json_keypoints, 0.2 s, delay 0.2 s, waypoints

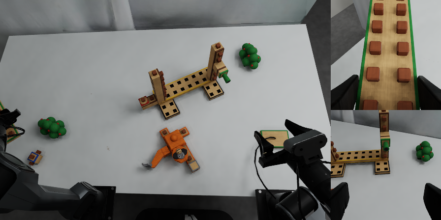R 179 -234 261, 83 34 -44, 36 -93 -5, 84. L 263 648 140, 58 54 -61, 62 -78 -9, 63. Camera -2 -2 869, 37 8 -93, 2 -100 -8
{"right": {"points": [79.4, -274.6, 313.9, 160.7, -185.3, 263.7, 197.7, -282.4, 258.8]}, "left": {"points": [193.2, 583.3, 213.3, 289.0, 615.6, 136.5, 237.2, 680.2, 144.0]}}

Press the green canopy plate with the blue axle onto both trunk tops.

{"right": {"points": [79.2, -274.8, 313.9, 160.6, -185.7, 263.3, 197.3, -283.2, 258.2]}, "left": {"points": [129.5, 568.2, 211.6, 207.9, 626.2, 138.7, 178.2, 655.3, 141.8]}}
